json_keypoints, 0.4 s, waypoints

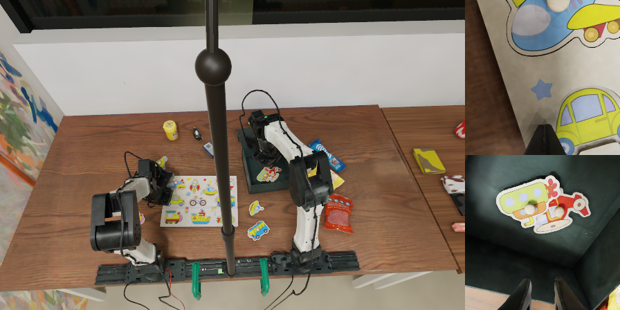R 350 -172 126, 4 -19 -98, 56 -81 18, 15. L 274 241 20, 26 -16 -95, -32 -95 8, 0. Camera -199 1 997, 56 -3 -82, -5 -100 0
{"right": {"points": [346.1, -149.6, 243.7, 340.5, -157.8, 122.8, 360.3, -186.5, 129.0]}, "left": {"points": [242.9, 260.4, 134.4, 270.4, 231.4, 20.8, 276.7, 250.3, 19.3]}}

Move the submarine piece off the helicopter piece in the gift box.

{"right": {"points": [347.1, -154.3, 237.8, 343.0, -143.2, 114.7, 362.2, -199.4, 123.6]}, "left": {"points": [237.5, 260.1, 128.7, 260.7, 231.5, 14.0, 266.9, 250.4, 12.3]}}
